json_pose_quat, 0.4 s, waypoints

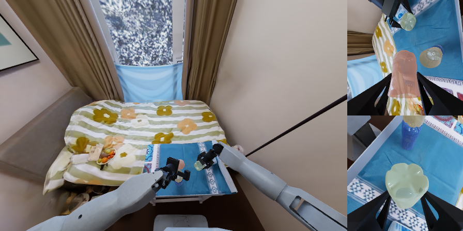R 451 -143 99, -24 50 -83, 83 55 10, 62. L 392 52 258, 55 -31 -78, -76 21 -62, 56. Base. Head 0 43. Camera 157 61 904, 73 1 -68, 1 -100 0
{"right": {"position": [0.451, -0.143, 0.099], "rotation": [0.232, -0.439, -0.850, -0.177], "gripper": 0.062}, "left": {"position": [0.392, 0.052, 0.258], "rotation": [0.139, -0.553, 0.764, -0.303], "gripper": 0.056}, "base": [0.000, 0.000, 0.000], "head": [0.000, 0.749]}

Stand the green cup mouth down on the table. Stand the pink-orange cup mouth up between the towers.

{"right": {"position": [0.430, -0.173, 0.104], "rotation": [0.307, -0.503, -0.771, -0.242], "gripper": 0.055}, "left": {"position": [0.373, -0.003, 0.248], "rotation": [0.183, -0.398, 0.871, -0.224], "gripper": 0.050}, "head": [0.000, 0.752]}
